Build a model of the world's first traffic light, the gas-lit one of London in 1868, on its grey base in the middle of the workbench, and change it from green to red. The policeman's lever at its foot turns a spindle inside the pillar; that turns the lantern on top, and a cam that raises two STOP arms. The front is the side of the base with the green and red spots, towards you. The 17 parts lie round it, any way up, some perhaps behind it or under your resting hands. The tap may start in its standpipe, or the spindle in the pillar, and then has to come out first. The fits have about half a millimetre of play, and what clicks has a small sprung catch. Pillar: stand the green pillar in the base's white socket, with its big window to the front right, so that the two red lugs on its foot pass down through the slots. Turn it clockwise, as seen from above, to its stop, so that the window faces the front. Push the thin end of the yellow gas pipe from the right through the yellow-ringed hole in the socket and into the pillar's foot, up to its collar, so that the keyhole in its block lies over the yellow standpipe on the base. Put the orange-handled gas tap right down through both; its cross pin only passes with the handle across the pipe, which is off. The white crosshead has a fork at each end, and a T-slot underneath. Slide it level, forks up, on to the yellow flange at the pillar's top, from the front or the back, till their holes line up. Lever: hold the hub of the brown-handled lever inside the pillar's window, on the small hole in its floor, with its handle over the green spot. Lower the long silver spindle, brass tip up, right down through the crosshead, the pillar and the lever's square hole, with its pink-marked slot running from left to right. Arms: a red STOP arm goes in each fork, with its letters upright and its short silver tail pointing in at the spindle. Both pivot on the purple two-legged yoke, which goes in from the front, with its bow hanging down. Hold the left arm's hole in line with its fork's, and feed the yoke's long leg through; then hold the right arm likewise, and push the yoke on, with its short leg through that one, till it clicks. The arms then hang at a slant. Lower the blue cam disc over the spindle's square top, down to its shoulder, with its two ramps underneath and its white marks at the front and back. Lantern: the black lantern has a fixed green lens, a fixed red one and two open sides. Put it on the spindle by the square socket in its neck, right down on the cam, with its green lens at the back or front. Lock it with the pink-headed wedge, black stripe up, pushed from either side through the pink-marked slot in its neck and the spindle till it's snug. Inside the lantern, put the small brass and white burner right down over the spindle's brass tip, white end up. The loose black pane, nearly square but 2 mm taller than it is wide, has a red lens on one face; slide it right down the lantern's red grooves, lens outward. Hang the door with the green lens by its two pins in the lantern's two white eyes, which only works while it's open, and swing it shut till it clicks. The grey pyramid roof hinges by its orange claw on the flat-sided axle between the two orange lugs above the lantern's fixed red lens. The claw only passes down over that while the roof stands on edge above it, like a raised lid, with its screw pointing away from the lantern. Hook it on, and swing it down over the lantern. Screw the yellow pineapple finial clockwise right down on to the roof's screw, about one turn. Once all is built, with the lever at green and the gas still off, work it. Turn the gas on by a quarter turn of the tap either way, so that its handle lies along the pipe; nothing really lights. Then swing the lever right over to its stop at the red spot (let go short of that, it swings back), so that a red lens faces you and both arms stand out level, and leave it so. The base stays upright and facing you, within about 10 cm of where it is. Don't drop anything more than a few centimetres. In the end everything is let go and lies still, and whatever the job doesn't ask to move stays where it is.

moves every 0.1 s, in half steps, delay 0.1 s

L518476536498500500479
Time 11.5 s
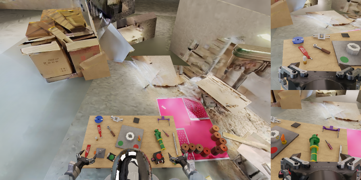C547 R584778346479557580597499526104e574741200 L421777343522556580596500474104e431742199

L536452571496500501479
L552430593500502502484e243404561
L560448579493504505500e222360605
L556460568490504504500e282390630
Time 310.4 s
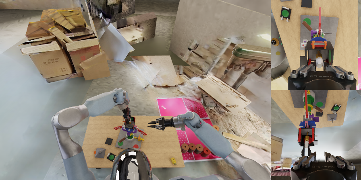C547 R528723371415551514483499401022e639676283 L495743392525597495517500599018e420640332

L498504498
L498506498
L498508500
L498508500
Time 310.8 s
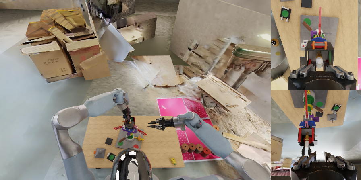C547 R528723371415551514483499401022e639676283 L495744392525597496517500599018e420640332

L500508500
L500510500
L500512498
L500514498
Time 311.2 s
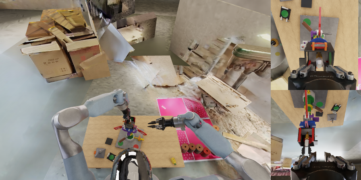C547 R528723371415551514483499401022e639676283 L495746392525597496517500599018e420641332

L500514500
L500514500
L500512500
L500512498
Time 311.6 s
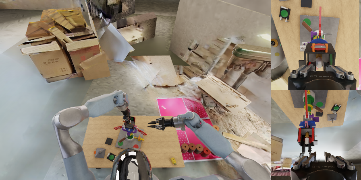C547 R528723371415551514483499401022e639676283 L495748392525597495517500599018e420642333

L500512498
L500508500
L498506500
L500500500
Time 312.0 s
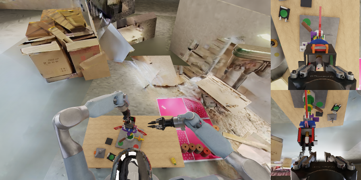C547 R528723371415551514483499401022e639676283 L495749392525597496517500599018e419643333

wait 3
L500500500500500500514
L500500500500500500511
L500500500500500500509
hold
hold
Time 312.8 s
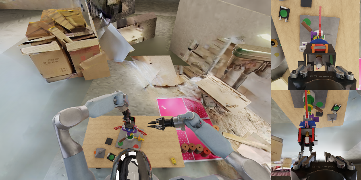C547 R528723371415551514483499401022e639676283 L495749392525597496517500599028e419642333

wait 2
L494476501
L488450502
L477436506502490500540
L468440503502480500540
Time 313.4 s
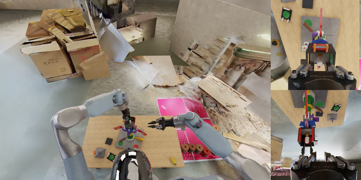C547 R528723371415551514483499401022e639676283 L493744391525597495516501599033e418640331

L460454492502472500540
L455464485500464500525
L455486483500462500513e475464449
L455502485500464500505e484462452
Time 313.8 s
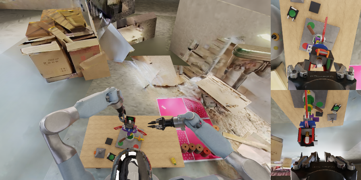C547 R528723371415551514483499401022e639676283 L485735390526597502493500600080e411636323

L446530483500464502500
L451548484500464500500
L473538482498480500500e501484482
L479542483498484500500e518476489
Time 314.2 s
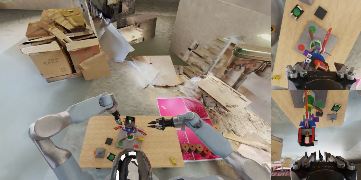C547 R528723371415551514483499401022e639676283 L476741388525596508468500595082e405634317

L468550493502476502500
L465562486498476500500
L469564483496478501500e509496503
L469566485498476500500e523486504
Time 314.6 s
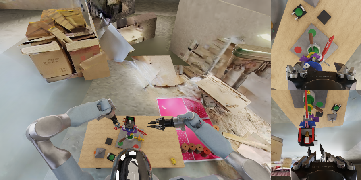C547 R528723371415551514483499401022e639676283 L471751387524596512453500588082e405633316

L464568488500476502500
L478542489500486502500
L482544487498484500500e522492511
L476556492500478498500e527494514
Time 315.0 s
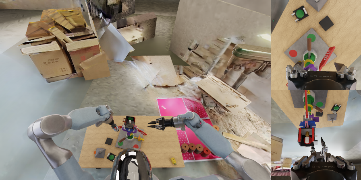C547 R528723371415551514483499401022e639676283 L466762385521596516441500580082e407633318

L463568486498476502500
L478544488498486502500
L482544487498486500500
L474556492500478498500
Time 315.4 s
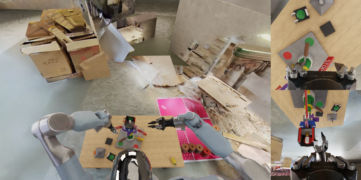C547 R528723371415551514483499401022e639676283 L461772384518596519430499571082e410634321

L469572483498474500500e494530525
L482544487498484500500e501518516
L482544487498486500500
L477556494500478500500
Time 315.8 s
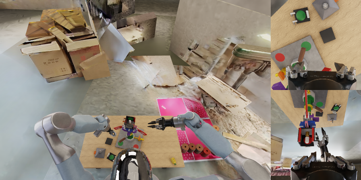C547 R528723371415551514483499401022e639676283 L456783383516596521420500561082e409639324

L467570485498476500500
L480544487498486498500
L480544489498484498500
L475556494500478500500
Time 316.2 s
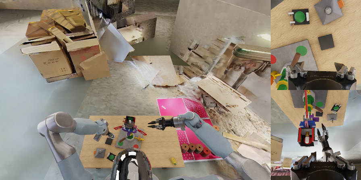C547 R528723371415551514483499401022e639676283 L451794381513596523413500549082e407645328

L470564489500476500500
L480544491500484500500
L483536493498486500500
L484532499500486500500
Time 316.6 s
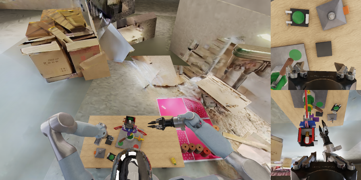C547 R528723371415551514483499401022e639676283 L447804379510597524407500537082e405652332

L486530498500488500500e485530505
L489524498500490500500e484526503
L492520499500492498500
L494516499502494498500
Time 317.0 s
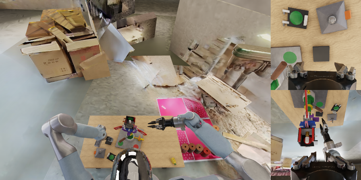C547 R528723371415551514483499401022e639676283 L444810378508597525405500530082e403657333

L494512501502494500500
L493512497
L496510499500496500500
L496510501500494500500
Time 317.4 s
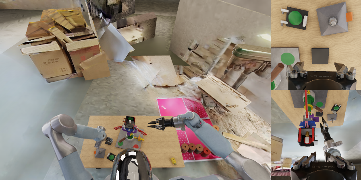C547 R528723371415551514483499401022e639676283 L443812378507596525404500527082e402660333

L494510501500494500500
L498506502
hold
hold
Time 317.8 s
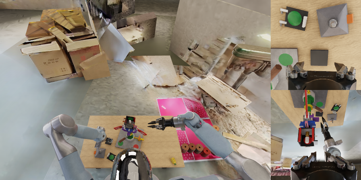C547 R528723371415551514483499401022e639676283 L442814378507597525403500524082e402661334

hold
hold
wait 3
L501524506
L502542510
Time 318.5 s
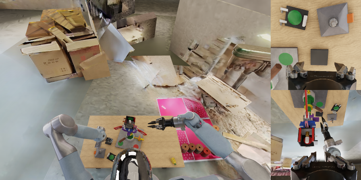C547 R528723371415551514483499401022e639676283 L442815378506596526403500524082e403662334

L503536506
L503528508502502498500
L504528510
L501524504
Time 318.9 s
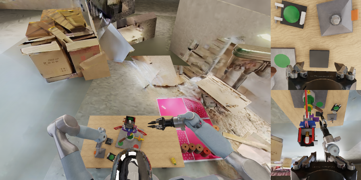C547 R528723371415551514483499401022e639676283 L442821380507596526403501524082e404667337

L505518505
L505516505
L505516503
L504508501
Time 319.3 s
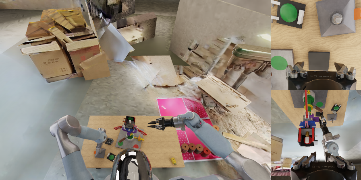C547 R528723371415551514483499401022e639676283 L442825381507596526403501524082e405671339

L505506503
L505508503
L505512503
L505512503
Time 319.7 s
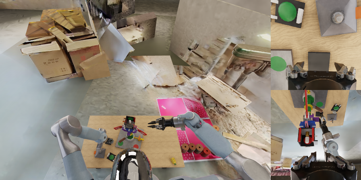C547 R528723371415551514483499401022e639676283 L442827382507596526403501524082e405673339

L504508501
L504502501500500500460
L504500501500500500460
L502500500500502500471
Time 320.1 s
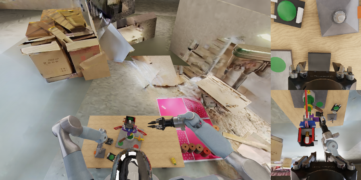C547 R528723371415551514483499401022e639676283 L443828382507596526403501523066e406674340

L502500500500502500484
L502500500500500500484
L502500498500500500484
hold
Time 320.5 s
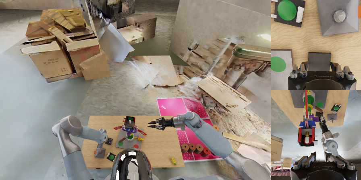C547 R528723371415551514483499401022e639676283 L443828382507596527403501523060e406673340

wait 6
L498476500
L498454498
L492438487511508494490
L485438470518516489490
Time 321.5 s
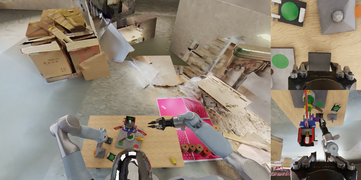C547 R528723371415551514483499401022e639676283 L443822382508595529403501526060e404669337

L480446451518518485490
L482448452519518483490
L479450449522518484490
L479452449522518484490
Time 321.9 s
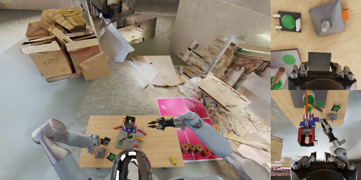C547 R528723371415551514483499401022e639676283 L440811375523588541409505540060e391661325

R473514496494508501500 L483458456518516485490
R446526493488518504500 L480464465514512488490e455490435
R436534480485516505500 L483466470514512489490e462492440
R436536478484516503500 L485468472514512489490
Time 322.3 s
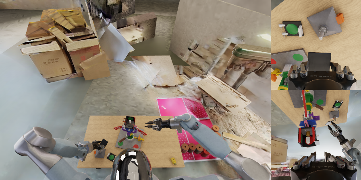C547 R522725371415550519474494404022e639675285 L437802367537579549415508552059e381658311

R436536482484518503500 L485468472514512489490
R436536480485516505500 L486468474514512489490
R439540484485516505500 L488468476514512489490e462508427
R437542484484518503500 L488470480515512491490e458516418
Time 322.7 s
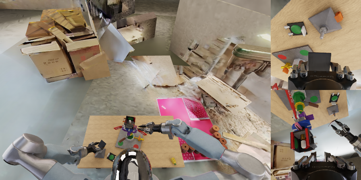C547 R509732370417549526461483409022e637673291 L435795361549570552422508562059e376657301

R439540484484518503500 L489470486516510489490
R439540484487516504500 L496470490516510489490
R439544488487516504500 L499476492515512491490e474524443
R439546486485518505500 L503474493514514489490e471532434
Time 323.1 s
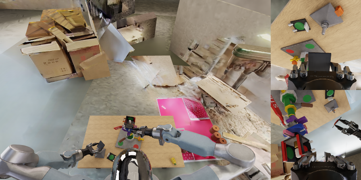C547 R497740369420550533449472418022e631670303 L435789357559560554429506570059e370660290

R441546488485518505500 L509474505516510489490
R441546488484516503500 L516478510517510491490
R444546491484516503500 L521480507516512489490e477554447
R464528494492510503500 L511488506509508492490e479548447
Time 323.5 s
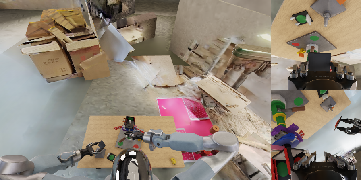C547 R485749368424552538439462430022e622671319 L438784357568549554437502577059e366667280

R464530494492510503500 L520490521509506494490
R453538498488516504500 L539488530515512491490
R448544494487516504500 L546486531516512489490
R467530497490512502500 L524490524511504492490
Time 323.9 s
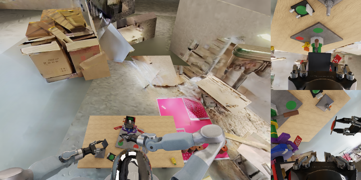C547 R476756367426553542434456439022e613675330 L445782360575540552444499583059e362682269

R474524500492510501500 L522490525509504494490
R472522503494510503500 L526494522507506495490
R474524500494508501500 L521488527509504492490e511580470
R480518499494508501500 L516488522508504497490e510554486
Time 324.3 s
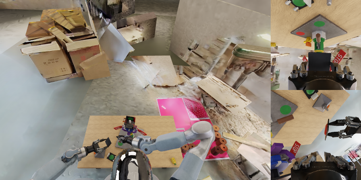C547 R470762366429554544430452447022e605679338 L451781363579534550447497585059e363701258

R482512503496506503500 L514496514506502497490
R486512502496504503500 L512494512506502497490
R490510504496506501500 L508498511
R490508504 L508498509502502498490
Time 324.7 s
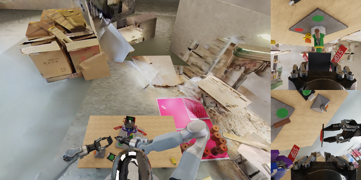C547 R467764366430555545429449451022e601682341 L454780366581530550449494586059e364710256

R490506502498504500500 L509500507
R492508503 L507500507502502498490
R490508502498504500500 L509500505
R494504503 L505500503
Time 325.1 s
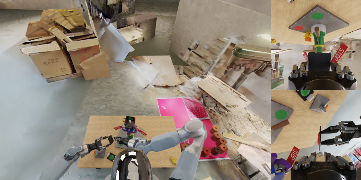C547 R465766366431556546428449454022e598684343 L456779367582529549451494587059e365714256

Re506512497
Re510510496
R503502504
R503500504
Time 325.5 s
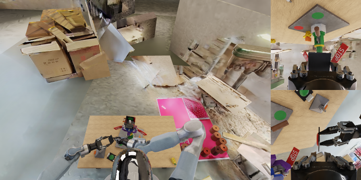C547 R464766366431556547427448455022e597686343 L456779367582529549451494587059e366715256

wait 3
R488512512500498502500
R475520518501498504500
R475524520
R484514513500498502500
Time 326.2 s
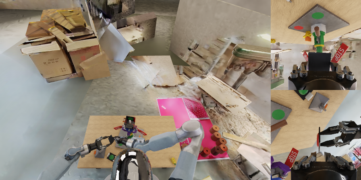C547 R462769368430555546428448454022e596688344 L457779367582528549451494587059e366715256

R486510512
R488510510e492520503
R485510509e492520503
R493506505
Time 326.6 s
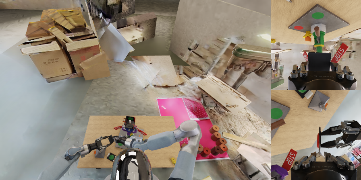C547 R459771370429554545429447453022e593691346 L457779367582528549451494587059e366715256

R493504505
R493506505
R491508508
R491508508
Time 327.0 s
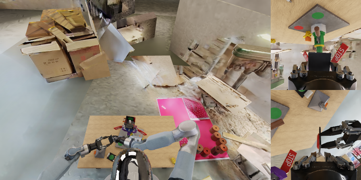C547 R457772371429554546429447453022e592693346 L457779367582528549451494587059e366715256

R491504506
R494502503500500502478
R496500501498500502478
R498502500498500500487
